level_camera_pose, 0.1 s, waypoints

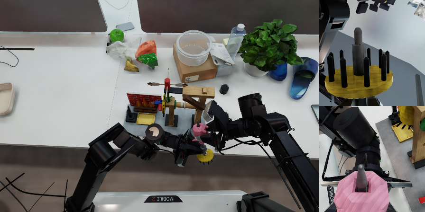R 112 651 249, -80 59 11, 37 33 87, 40. L 127 727 214, 93 -12 -35, 37 33 87, 13. Camera 863, -4 88 48, 100 4 0
R528663312420559511537533587040 L532682303593488465537533587013

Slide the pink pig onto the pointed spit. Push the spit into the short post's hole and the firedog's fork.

R528664311421561510538534586000 L532682304593489465537533587000
